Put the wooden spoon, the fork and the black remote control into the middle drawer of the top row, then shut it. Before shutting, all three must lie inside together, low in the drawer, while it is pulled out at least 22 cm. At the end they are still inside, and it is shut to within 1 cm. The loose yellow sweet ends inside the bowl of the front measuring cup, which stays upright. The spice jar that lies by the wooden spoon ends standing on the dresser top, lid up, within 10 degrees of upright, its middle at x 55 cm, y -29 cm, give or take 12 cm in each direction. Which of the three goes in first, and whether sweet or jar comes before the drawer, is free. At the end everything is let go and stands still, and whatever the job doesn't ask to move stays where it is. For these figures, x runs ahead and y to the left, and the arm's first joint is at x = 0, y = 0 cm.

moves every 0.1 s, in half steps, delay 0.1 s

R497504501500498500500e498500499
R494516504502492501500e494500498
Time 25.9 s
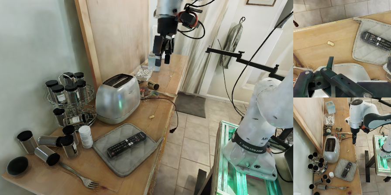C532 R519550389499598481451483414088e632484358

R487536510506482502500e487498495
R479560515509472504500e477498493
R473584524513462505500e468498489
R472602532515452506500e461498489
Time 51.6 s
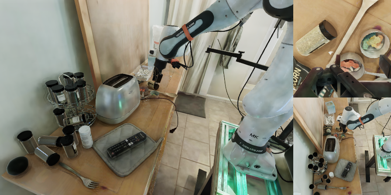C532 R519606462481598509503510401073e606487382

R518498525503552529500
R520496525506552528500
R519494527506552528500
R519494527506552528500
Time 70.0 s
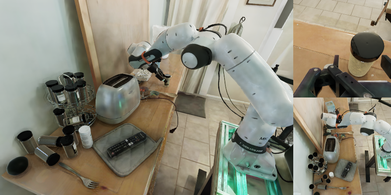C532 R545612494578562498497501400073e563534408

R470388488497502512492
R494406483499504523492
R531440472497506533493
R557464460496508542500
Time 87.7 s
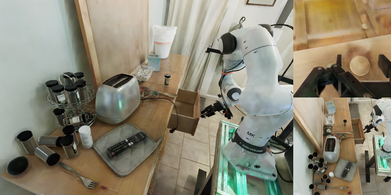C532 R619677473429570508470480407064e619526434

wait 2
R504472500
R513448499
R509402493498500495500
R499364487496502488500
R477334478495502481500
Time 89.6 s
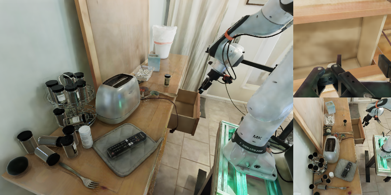C532 R595617464459591494468479408064e627484375

R395440483502502479487
R402454486501502481488
R404468491499502480500
R404474498499500482500
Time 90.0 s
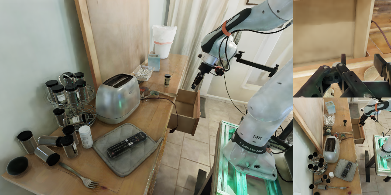C532 R582609462468595493466482408051e628484369

R399478500497500481500
R400486503496498483500
R401496505494498483500
R404508509494498483500
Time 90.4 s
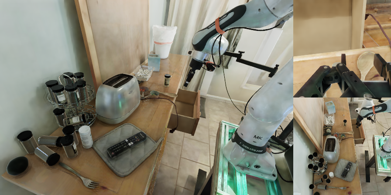C532 R567605460477597493466485407051e624484370

R404516509494500483500
R403520510494500483500
R406520509494498483500
R425516509494498487500
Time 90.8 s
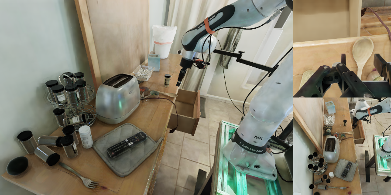C532 R556606461485598491465486408051e618484375

R432514509494498489500
R441514508496500490500
R443512507496500490500
R445512503497500492500
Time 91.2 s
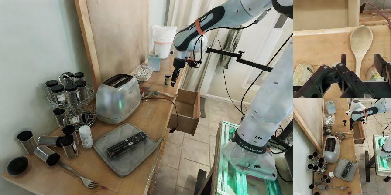C532 R549607462490599489464486408051e613486379

R452510500496498494500
R457510500498498495500
R461508499
R461508499498500495500
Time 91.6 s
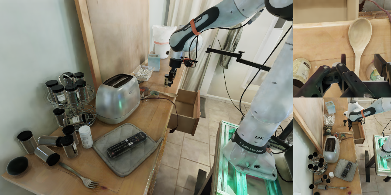C532 R545607462492599488464486408051e610487381

R460508497
R458508496498500495500
R465510497
R469508496
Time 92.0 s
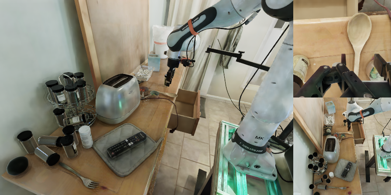C532 R542607462494599488464487408051e608487383

R476508497
R477508497
R480506496
R480506496
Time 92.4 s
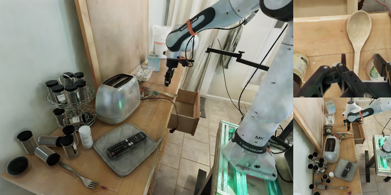C532 R542608462495599488464487408051e607487383

R480506496
R480506496
R481506494
R481506494
R486506497
R490504498
R494502500
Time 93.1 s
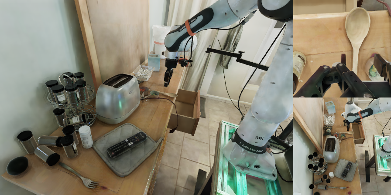C532 R540608462495599488464487408051e606488384

R494502498
R494502498
R494502498
R494502498
R494500498
R494500498
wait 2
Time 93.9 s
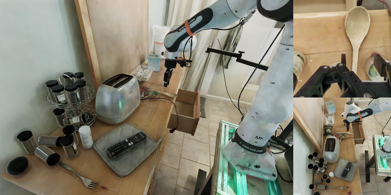C532 R539609462495599487464486408051e606488385

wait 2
R500520496
R500540494
R499562491
R497578490
R496574490
R495564491
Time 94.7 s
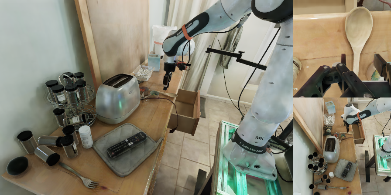C532 R539617461498599486464486408051e603490387

R494548493
R496536494501500507500
R495522496501500507500
R495512496501500507500
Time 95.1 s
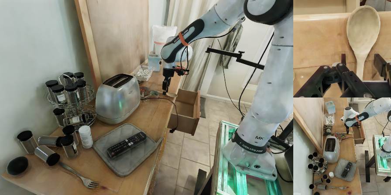C532 R539623460499599486464486408051e600491390

R495506496503500508500
R496502498503500508500
R496502498503500508460
R497502497503500508460
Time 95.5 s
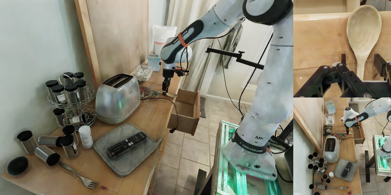C532 R539624460499599486464487408050e600491390

R497502497503500508460
R497502497501500507461
R497502497501500507470
R497504497501502507477
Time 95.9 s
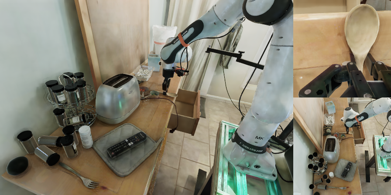C532 R539624460499599486464487408024e600491390

R497504497501502507477
R497504497501502507477
R497504497501500507490
R497504497501502507490
R500504496501500507490
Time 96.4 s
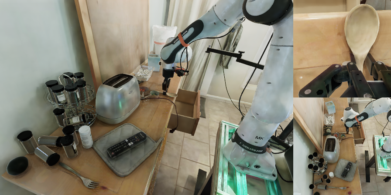C532 R539624460498599486464487408024e600491390

R500504496501500507490
R512498498501500507490
R524494499501500507490
R535482499501500507490
R541470499502498505490
R549444496502498505490
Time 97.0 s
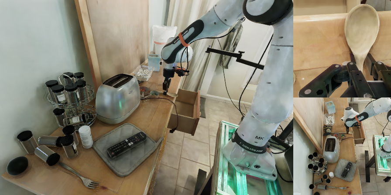C532 R541623461498599486463486408024e601491389

R553418491502498505490
R560400485500496504490
R565392483501496503490
R554418483501494503490
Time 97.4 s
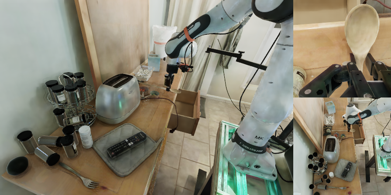C532 R545613462496599486462486409024e606488385

R542448482502494501490
R530476484
R525494486
R522498489
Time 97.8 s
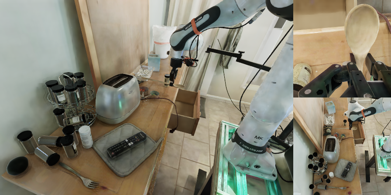C532 R548607461495599487462486408024e611486381

R521498491
R520496493
R518494492
R517494494
R517494494
R517494494
R517494494
R517494494
R517492494
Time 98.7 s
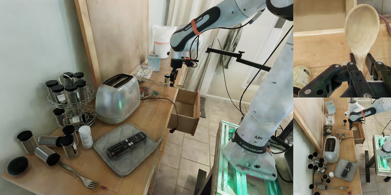C532 R548607460496599486463486408024e611486381

R515492495
R510492497
R507496499
R505498498
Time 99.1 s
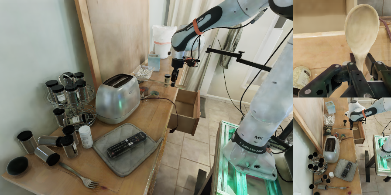C532 R550607460496599487464486408024e612486379

R504498500
R504498500
R504498500
R504498500
R504498500
R504496502
R504496502
R502496501
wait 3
R516478502500502500490
R532456506
R554438511500520500490
R568428514503534499490
R568440513503548497490
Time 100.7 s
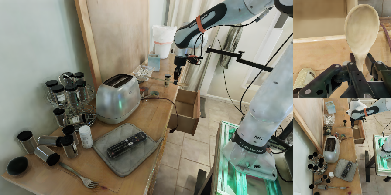C532 R556600462495599487459486410024e616485376

R562458508502556494490
R551480501502560494490
R543496500502560494490
R540506503502560494490
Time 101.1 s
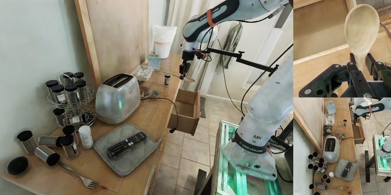C532 R565595463494599490437488423024e621484371

R536508506502562494490
R534512512504562495490
R533512515507562494490
R531516515507562494490
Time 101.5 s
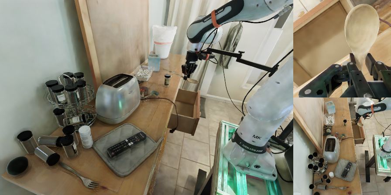C532 R572596463495599491417490445024e623483369

R531518515507562494490
R529522514506562496490
R529524514506562496490
R529528514506562496490
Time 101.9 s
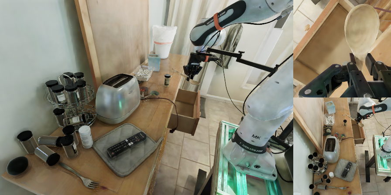C532 R577598465495600493406493467024e623483368

R531534515506562496490
R529542514506562496490
R529550514506562496490
R528566516505562498490
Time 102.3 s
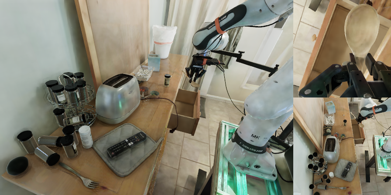C532 R583603466496600495400495496024e623483368

R526578517505560498490
R518594518503550499490
R512606518502542501490
R505610519501536503490
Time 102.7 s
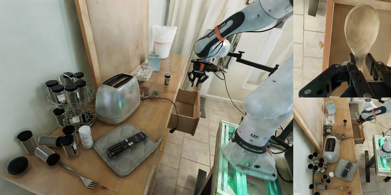C532 R588612466495600498402496521024e622484371

R497612518500528504490
R489614517500522506490
R487614516499516508490
R482614517499512508490
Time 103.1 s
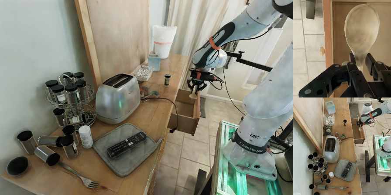C532 R589626467494600499405495532024e618485380

R480616518499508508490
R479616520499504508490
R474616522498504510490
R470616527498504510490
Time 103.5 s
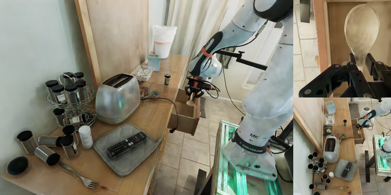C532 R587642466490599498406491534024e612490394

R466614531498504510490
R465610533498504510490
R463606533498504510490
R464604531499504508490
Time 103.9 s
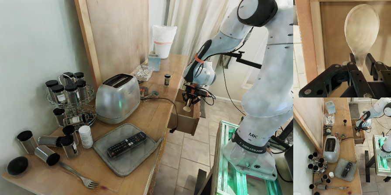C532 R584655467486599496407488534024e608497406

R464602531499504508490
R465600527500504506490
R468592526500504506490
R476574523500506504490
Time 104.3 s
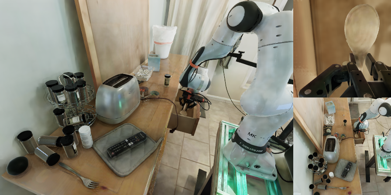C532 R581665469484599495407487533024e607504415

R478564521500506504490
R482556518503506503490
R482550517503506503490
R483548515501506503490
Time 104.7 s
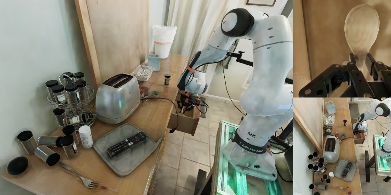C532 R578673470484599496407486533024e606510421

R484544513501506503490
R486542514501506503490
R487542512501506503490
R487542512501506503490
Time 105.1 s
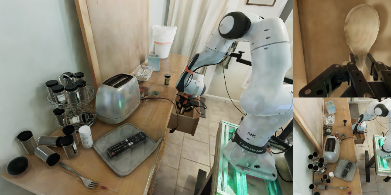C532 R577676471484599495407486533024e605513423

R487538510501506503490
R490532509501506503490
R490526509501506503490
R493522508501506503490
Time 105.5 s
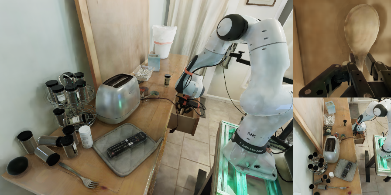C532 R577678471484599495407486533024e605515425

R493520508501506503490
R493520508501506503490
R493520508501506503490
R493520506501506503490
R493520506501506503490
R493520506501506503490
R493520506501506503490
R493520506501506503490
R494520504
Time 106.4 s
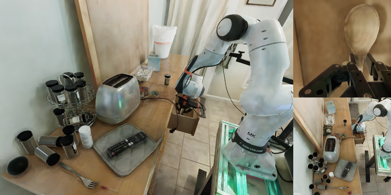C532 R576679471483598496407485534024e605516425

R496516505
R497510503
R498502504
hold
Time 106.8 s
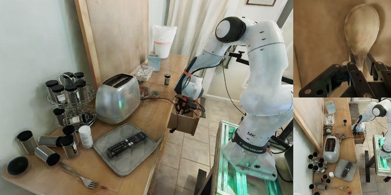C532 R576681472482598496408485535024e605518427

hold
hold
R500498500500500500520
R500498500500500500520
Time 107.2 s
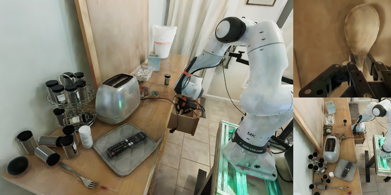C532 R576681472482598496408485535024e605518427

R500498500500500500520
R500498500500500500513
hold
hold
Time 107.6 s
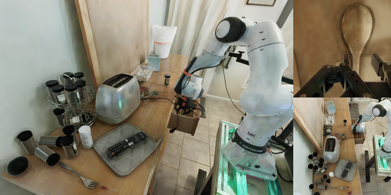C532 R576681472482598496408485535044e605517427

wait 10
R506474496
R514448493
R528404490501500498500
R544366481500498496500
R558338478499496487500
